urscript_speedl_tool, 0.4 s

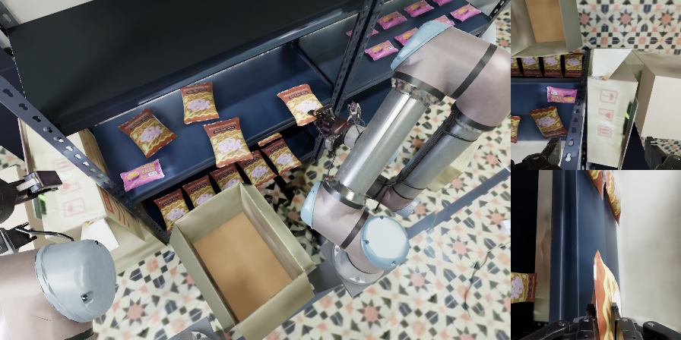R 205 860 655, -62 33 71, -14 -94 32, 18. L -409 493 194, -24 88 40, -86 -1 -51, 87. Camera 1481, 0 89 45, 100 0 0

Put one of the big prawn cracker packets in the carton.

speedl(in_tool([0.102, 0.052, -0.076, 0.26, 0.21, -0.39]), a=5) # right
rq_move(254) # right
speedl(in_tool([0.000, 0.000, 0.000, 0.00, 0.00, 0.00]), a=5) # left
rq_move(1) # left
